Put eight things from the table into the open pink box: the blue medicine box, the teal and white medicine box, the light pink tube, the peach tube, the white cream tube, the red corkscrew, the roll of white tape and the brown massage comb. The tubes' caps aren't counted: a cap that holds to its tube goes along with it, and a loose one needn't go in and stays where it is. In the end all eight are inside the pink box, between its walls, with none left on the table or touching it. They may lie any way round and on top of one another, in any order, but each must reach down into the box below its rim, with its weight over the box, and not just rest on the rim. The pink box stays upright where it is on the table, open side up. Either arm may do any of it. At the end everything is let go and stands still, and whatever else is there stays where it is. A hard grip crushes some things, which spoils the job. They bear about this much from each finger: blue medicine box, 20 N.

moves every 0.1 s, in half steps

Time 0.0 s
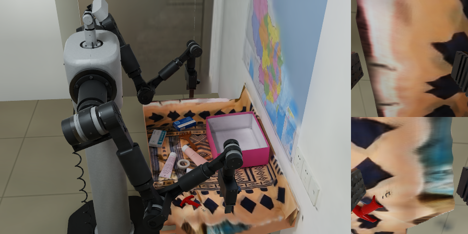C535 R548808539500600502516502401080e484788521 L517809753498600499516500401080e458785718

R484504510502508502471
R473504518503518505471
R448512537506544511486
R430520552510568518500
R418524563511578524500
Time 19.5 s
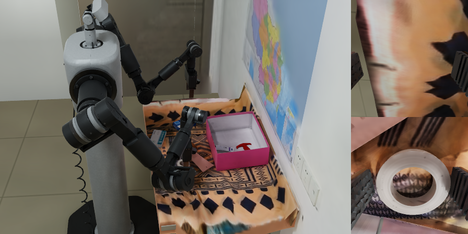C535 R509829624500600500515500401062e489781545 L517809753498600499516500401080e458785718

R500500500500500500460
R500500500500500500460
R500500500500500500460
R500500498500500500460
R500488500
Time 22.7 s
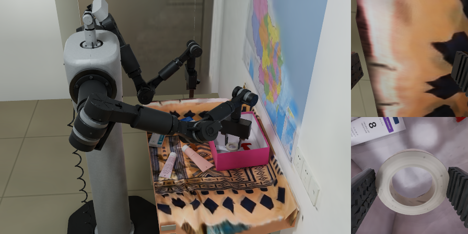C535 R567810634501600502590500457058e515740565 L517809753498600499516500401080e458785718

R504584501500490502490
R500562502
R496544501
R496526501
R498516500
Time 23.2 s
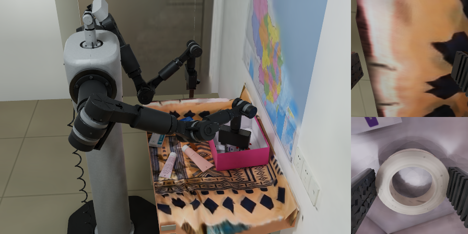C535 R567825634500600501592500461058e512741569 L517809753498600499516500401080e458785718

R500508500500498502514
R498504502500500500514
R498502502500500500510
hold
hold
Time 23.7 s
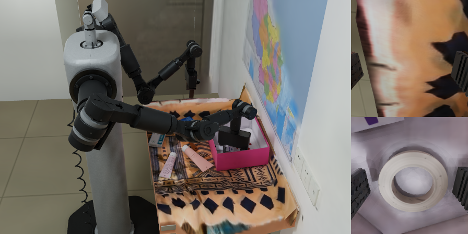C535 R567826634499600501592501462073e512741569 L517809753498600499516500401080e458785718

hold
hold
R500484500
R500468500
R500430502
R496400501502498498500
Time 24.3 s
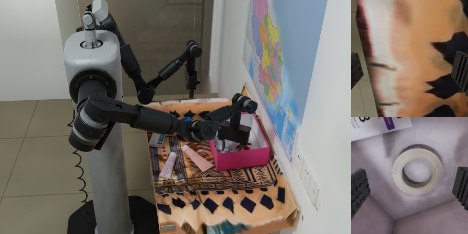C535 R566819635498600501592502462073e513741568 L517809753498600499516500401080e458785718

R484384510507496497508
R474386512507494497508
R446402522507494497500
R422420533509494495500
R401458540509490495500
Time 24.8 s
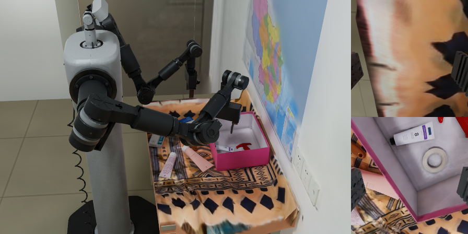C535 R552790642502600509594501466080e515741562 L517809753498600499516500401080e458785718

R390486545510490497500
R383516544510490499500
R384530546510490497500e456568512
R384544544508490497500e452570513
R382550545510490499500
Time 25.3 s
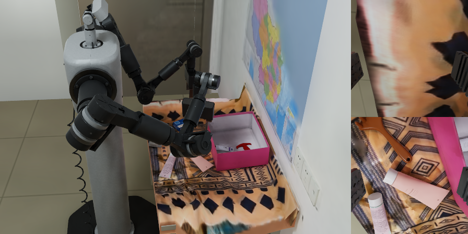C535 R523796652503599517596502474080e506756563 L517809753498600499516500401080e458785718

R384554544510490499500
R387554542508490497500
R387554542508492497500
R387554542508492499500
R387556540506492499500
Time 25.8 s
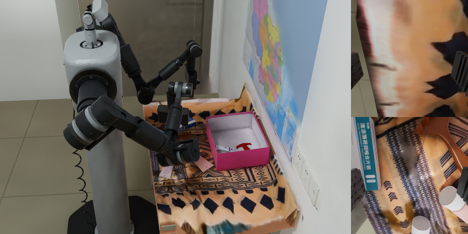C535 R495810663504597525598501480080e493769566 L517809753498600499516500401080e458785718

R387556540506494499500
R404548535504494501500
R421542529
R455534516
R479526507
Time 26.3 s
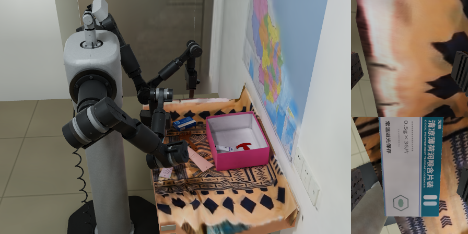C535 R476820671503596528599501483080e483776570 L517809753498600499516500401080e458785718

R494514501
R498504500
hold
hold
R499508504
R501514506
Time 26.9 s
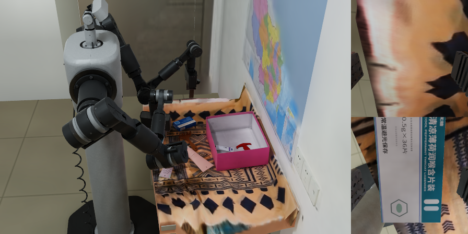C535 R476822671504596528599501483080e482776570 L517809753498600499516500401080e458785718

R501524508
R501528510
R501526508
R499520506
R500512502500500498494
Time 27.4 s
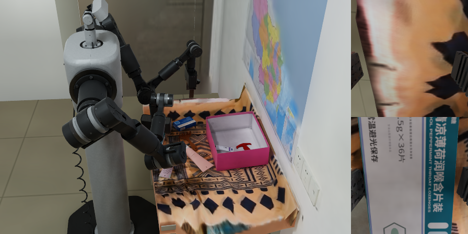C535 R477828673504596528599501483079e481777570 L517809753498600499516500401080e458785718

R500508502500500498494
R500504500500500500489
R500502500500500500489
R500500500500500500489
R500500500500500500489
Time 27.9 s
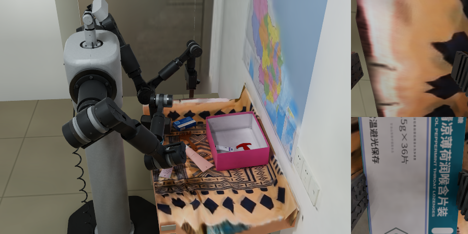C535 R477829673505596528599500483063e480777570 L517809753498600499516500401080e458785718

R500500500500500500489
R500500500500500500489
R500500500500500500494
R500500500500500500494
R500488500500500500494
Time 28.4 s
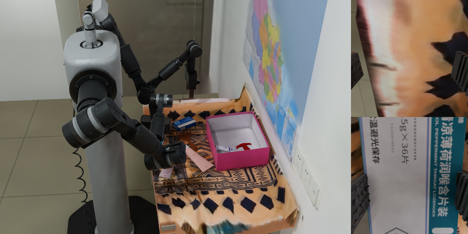C535 R477829673505596528599500483061e480777570 L517809753498600499516500401080e458785718

R500476500500500500504
R506452499
R512434498500504500500
R518444499500506500500
R519460497500506500500
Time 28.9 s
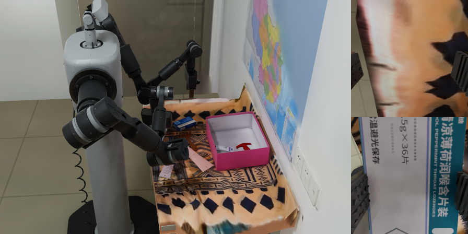C535 R478819672505596527598500481061e483774572 L517809753498600499516500401080e458785718

R513480496
R506494501e512490500
Re508492499
hold
hold
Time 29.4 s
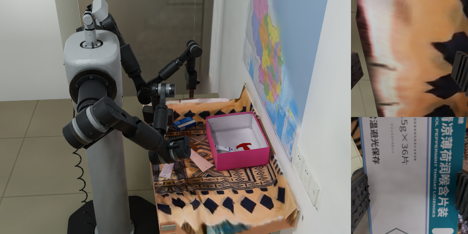C535 R480815672505596527598501479061e485772573 L517809753498600499516500401080e458785718

hold
R511486496498502500500
R522472491498506500500
R555452480496518499500
R583440470494526501500
R606438465494532499500
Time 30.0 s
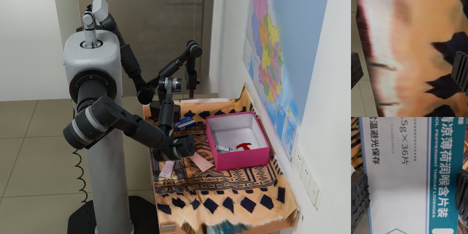C535 R492806667508597521594500466061e491767573 L517809753498600499516500401080e458785718

R615442458494536499500
R619450457492540499500
R619454457492542497500e548452491
R617458456493542495500e546452489
R624460451493544493500
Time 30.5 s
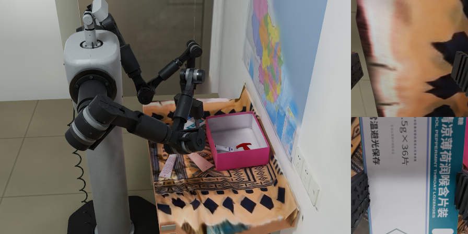C535 R519795656515598511577495437061e501758571 L517809753498600499516500401080e458785718

R622462453495546493500
R622464453495546493500
R622468453495542493500
R620474455495540491500
R618504455496540489500
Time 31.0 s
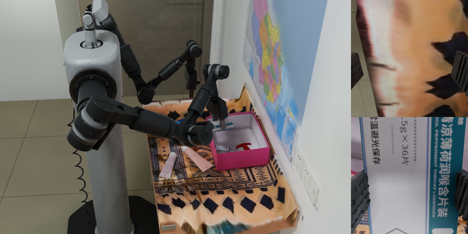C535 R550787644524597497545487412061e509747570 L517809753498600499516500401080e458785718

R609532457497538490500
R567578471499532492500
R529612484499528494500
R507614493499520496500
R496604499498514498500
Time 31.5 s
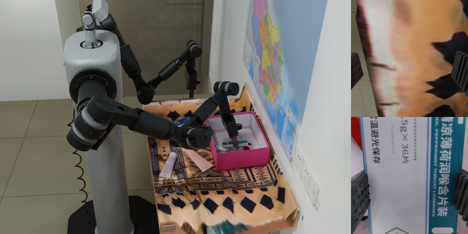C535 R568809637530595488514484402061e507750571 L517809753498600499516500401080e458785718

R494576499498508500500
R492552499
R496532501
R498518502
R500508500500500500514e507494495
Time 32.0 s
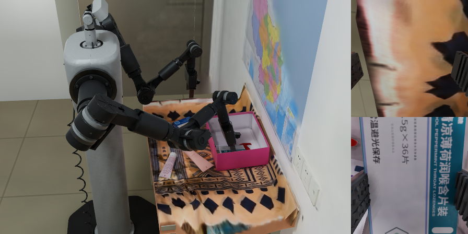C535 R567820637529595487512483402065e504753572 L517809753498600499516500401080e458785718

R500504500500500500514e509492493
R502500498500498498506
hold
hold
hold
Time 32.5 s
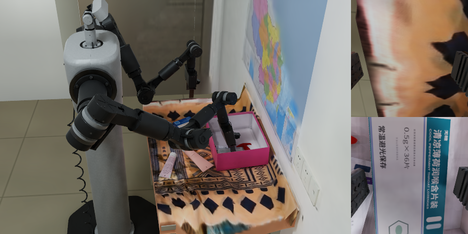C535 R567820637530595487513483402074e505752571 L517809753498600499516500401080e458785718

hold
R500482500
R500464500
R494428499504510503500
R486398500508518503500
R459394502514532504496
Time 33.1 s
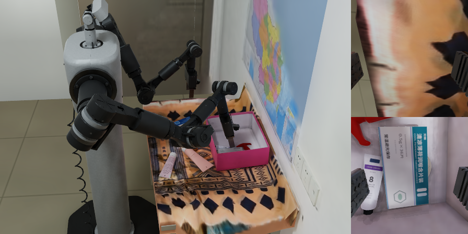C535 R563804637527596488502486401074e507750571 L517809753498600499516500401080e458785718

R431406502519544507500
R403440502521550511500
R385470499520554513500
R377506500518554515500
R379526501516554514500
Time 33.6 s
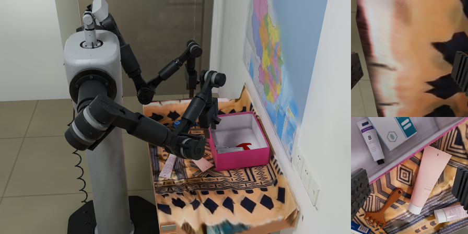C535 R536794636512599494453500412072e500760570 L517809753498600499516500401080e458785718

R396562503514550514500e437576491
R413594501510546516500e434576482
R446600494504532513500
R472592498505520509500
R486562496501512506500
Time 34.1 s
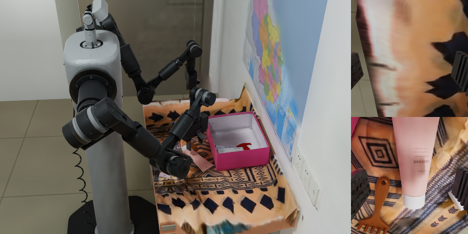C535 R520814637501600500428500431072e486775567 L517809753498600499516500401080e458785718

R490540497
R498518500e506502489
R498506498e510498489
R503500496
hold
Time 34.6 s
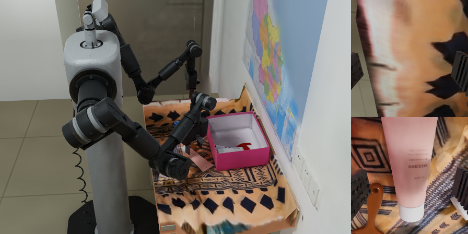C535 R519818637499600499427499432072e486777565 L517809753498600499516500401080e458785718

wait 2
R502510500500498498500
R504524499
R502538498
R498548498500498502500
R496542497e502506484
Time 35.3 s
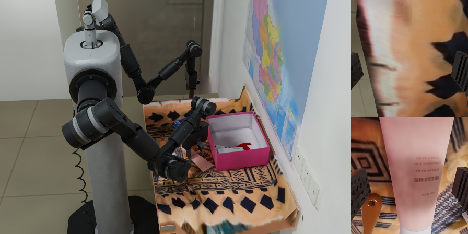C535 R520826637500600500428500431072e485778564 L517809753498600499516500401080e458785718

R499532496e506502485
R501522496498500500495
R500514498500500500495
R500504500500500500490
R500502500500500500490
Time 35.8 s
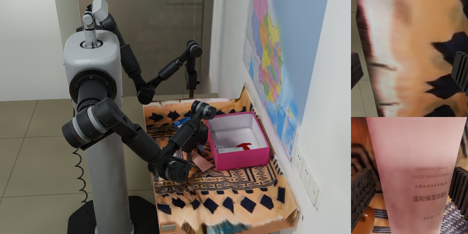C535 R520829637500600500428500431061e485779562 L517809753498600499516500401080e458785718

R500500500500500500490
R500500500500500500490
R500500500500500500490
R500500500500500500490
R500500500500500500490
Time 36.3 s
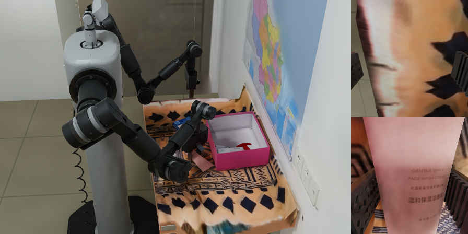C535 R520829637500600500428500431049e485779562 L517809753498600499516500401080e458785718

R500500500500500500490
R500500500500500500490
R500500500500500500495
R500500500500500500495
R498488500500500500495
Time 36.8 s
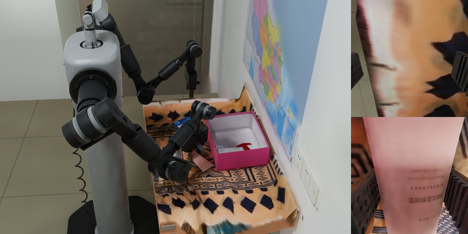C535 R520829637500600500428500431048e486778562 L517809753498600499516500401080e458785718

R498476500500500500505
R500452500
R500430502e528478504
R502438502e528478502
R506454501
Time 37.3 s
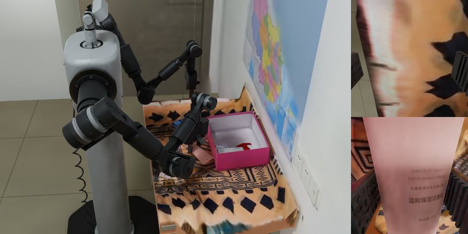C535 R520817636500600499427499431048e489775563 L517809753498600499516500401080e458785718

R502478500
R502494500
hold
hold
R502484500
R502470500
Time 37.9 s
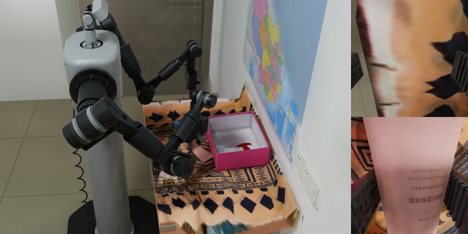C535 R520814636500600499428499431048e491773563 L517809753498600499516500401080e458785718

R510436501
R516406502
R538392503502492498500
R554392502502484498500
R581418500500462498500
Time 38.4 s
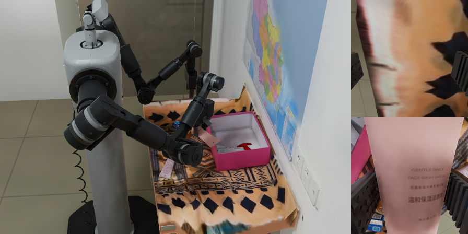C535 R526793636500600499432499426049e499763567 L517809753498600499516500401080e458785718

R597448498500438498500e573410484
R606480493500430498500e566416477
R609502490498428498500
R602528491498432498500
R600544492498436498500
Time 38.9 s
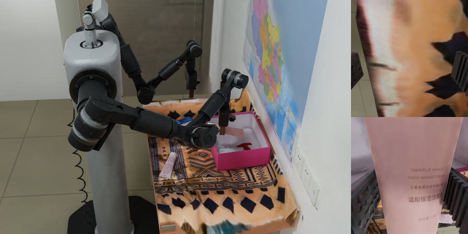C535 R555791636500600501499501400049e513743565 L517809753498600499516500401080e458785718

R580572491498460500500
R561590495498484500500
R531590498
R510578499
R502558500
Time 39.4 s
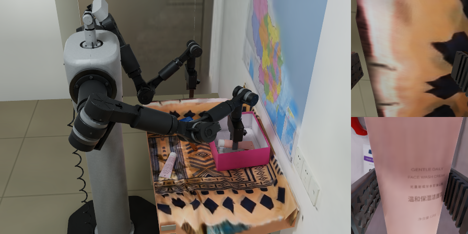C535 R567812634501600500513500401049e513740568 L517809753498600499516500401080e458785718

R496542499
R498524500
R498514500
R498508500500500502514
R500506500500500502514
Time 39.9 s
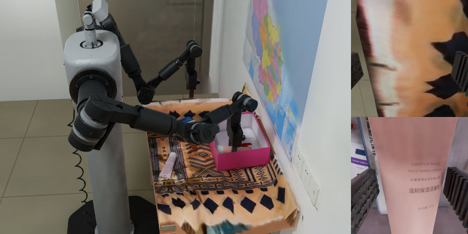C535 R566817634500600500513500401059e512742569 L517809753498600499516500401080e458785718

R500502500500500500505
hold
hold
hold
hold
R500486500
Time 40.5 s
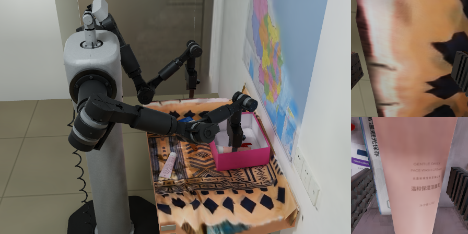C535 R566817635500600500513500401062e513741569 L517809753498600499516500401080e458785718

R500470500
R502438498
R502408498 Le492508527
R503408468502500498519 L498502486500498500500e487512520
R499420437502500498519 L493506477502496502500
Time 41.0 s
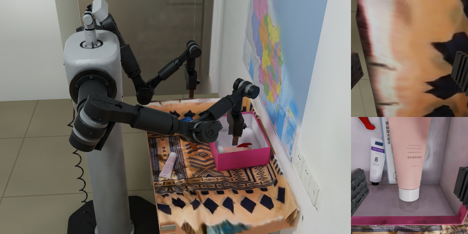C535 R565798631500600501514501401078e516739562 L517809752497600500517500402080e457787719

R501450399500500498506 L490514432497486504500
R497476384 L488518401495478505500
R494490372 L485522379493472507500e474508440
R492492376 L484524372493466509500e472506445
R490492373e491538398 L480528376494468511500
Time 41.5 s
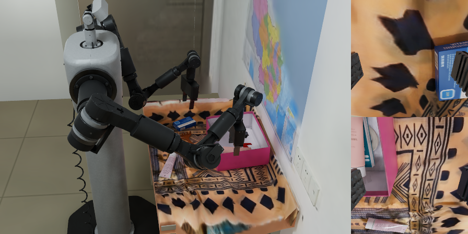C535 R562791602500600501514501401081e518748536 L513814726492600495543499410080e452788706

R492492376e486534403 L480526372492470511500
R493494398 L483524392495480507500e471518494
R494494414 L486526419499490504500e473520506
R496496443 L490528460
R498498469 L494526487
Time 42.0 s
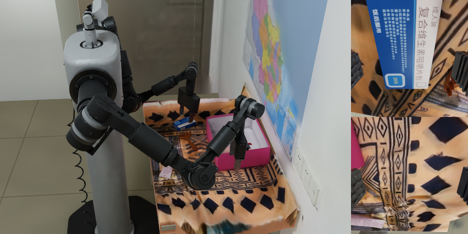C535 R561789581500600501513500401081e516752518 L511820705489599492555499417080e446790701

R498500486 L495514495e494512527
R499500494 L494504497e498508526
L498502502
hold
L498502498
L498502498
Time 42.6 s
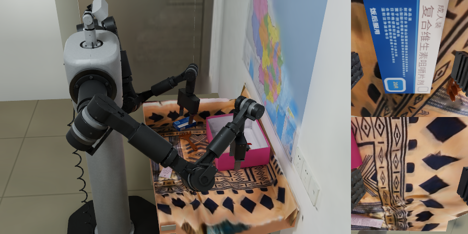C535 R560789580501600501513501401081e516752517 L511821705488599491555499417080e445791704

L498500498
hold
hold
hold
L498508500
L498516500
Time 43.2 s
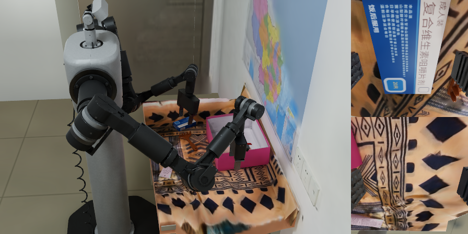C535 R560789580501600501513501401081e516752517 L510822705488599491556499417080e445792704

L494526499e489514537
L494530497e487518551
L495528505
L495522503
L496514501500500500495e497508536
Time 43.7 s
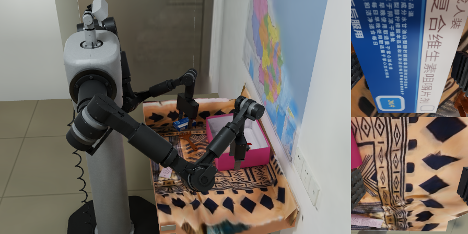C535 R560789580501600501513501401081e516752517 L509828704488599491556499417080e442794710

L498510500500500500495e499508546
L499506506502502500492
L499500504500500500492
L500500500500500500492
L500500500500500500492
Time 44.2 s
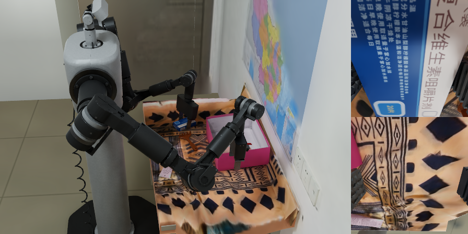C535 R560789580501600501513501401081e516752517 L509829704488599491555499417065e441796716

L500500500500500500492
L500500500500500500492
L500500500500500500492
L500500500500500500492
L500500500500500500492
